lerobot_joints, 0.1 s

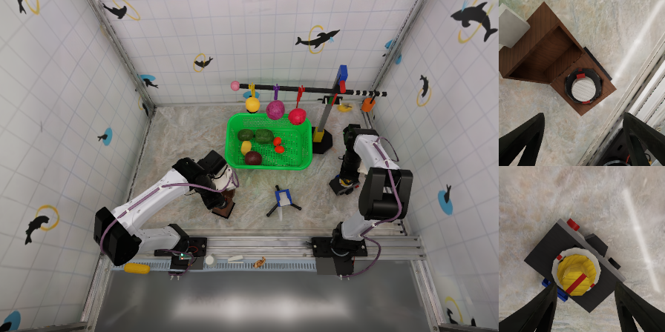R joints -6 93 67 -69 11 106, 253 -366 91, -10 -19 -98, -92 38 2, 47. L joints -41 70 58 -70 4 23, 156 156 133, 7 -15 -99, -89 -45 0, 65. Camera -177 1 945, 50 4 -87, 1 -100 -4
{"right_j1.pos": -5.8, "right_j2.pos": 92.6, "right_j3.pos": 66.9, "right_j4.pos": -69.2, "right_j5.pos": 11.2, "right_j6.pos": 106.5, "right_grip.pos": 49, "left_j1.pos": -40.8, "left_j2.pos": 69.6, "left_j3.pos": 57.7, "left_j4.pos": -69.6, "left_j5.pos": 4.1, "left_j6.pos": 23.1, "left_grip.pos": 68}

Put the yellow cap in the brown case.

{"right_j1.pos": -6.4, "right_j2.pos": 92.9, "right_j3.pos": 63.6, "right_j4.pos": -63.8, "right_j5.pos": 11.1, "right_j6.pos": 104.5, "right_grip.pos": 48, "left_j1.pos": -40.8, "left_j2.pos": 69.6, "left_j3.pos": 57.7, "left_j4.pos": -69.6, "left_j5.pos": 4.1, "left_j6.pos": 23.1, "left_grip.pos": 67}
